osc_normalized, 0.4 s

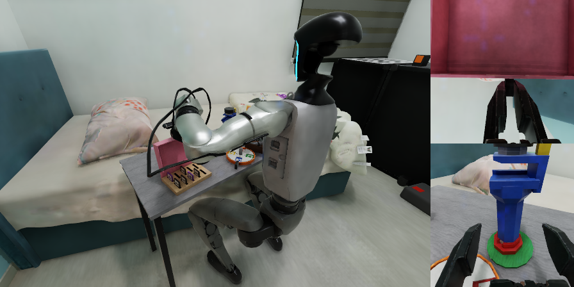R 299 -59 188, 90 43 -4, 43 -90 0, 75. L 308 263 259, 71 8 -70, -11 99 0, 10. Camera -272 501 563, 70 -51 -49, -59 -81 0

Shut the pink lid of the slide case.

[0.000, 0.000, 0.000, 0.000, 0.000, 0.000, -0.92, -0.141, -0.017, -0.029, 0.001, 0.050, 0.010, 0.83]
